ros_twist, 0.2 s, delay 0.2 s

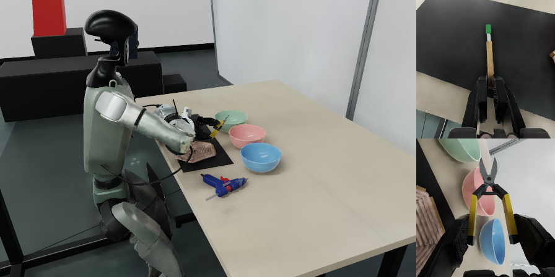R 318 -13 97, 94 22 -25, 31 -30 90, 56. L 201 154 17, 72 27 -64, 36 -93 0, 7. Camera 7 -1029 628, 24 85 -47, 96 -28 -1

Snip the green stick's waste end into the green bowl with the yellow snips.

right_twist: {linear: {x: 0.000, y: 0.000, z: 0.000}, angular: {x: 0.00, y: 0.00, z: 0.00}}
right_gripper: {position: 0.053}
left_twist: {linear: {x: 0.069, y: 0.009, z: 0.075}, angular: {x: 0.28, y: -0.15, z: -0.55}}
left_gripper: {position: 0.000}
